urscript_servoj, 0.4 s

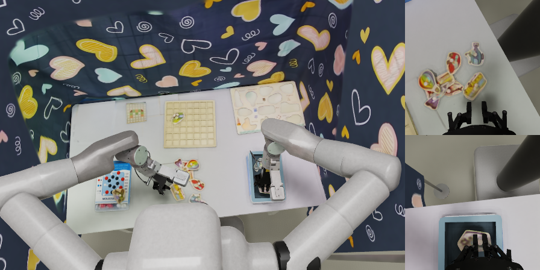R joints 99 54 -132 -102 -2 -47 63, 238 -274 63, -43 3 -90, 6 100 1, 8. L joints -93 47 114 -113 -34 28 -53, 282 82 91, -19 -32 -93, -90 44 4, 19. Camera 27 -40 1206, 36 -2 -93, -9 -100 -2
servoj([1.7214, 0.9367, -2.2952, -1.7842, -0.0360, -0.8236, 1.0917]) # right
rq_move(224) # right
servoj([-1.6316, 0.8176, 1.9911, -1.9689, -0.5884, 0.4848, -0.9312]) # left
rq_move(187) # left

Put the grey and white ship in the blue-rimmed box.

servoj([1.7134, 0.9463, -2.2964, -1.7771, -0.0422, -0.8310, 1.0847]) # right
rq_move(255) # right
servoj([-1.6280, 0.8213, 1.9970, -1.9824, -0.5800, 0.4802, -0.9330]) # left
rq_move(188) # left
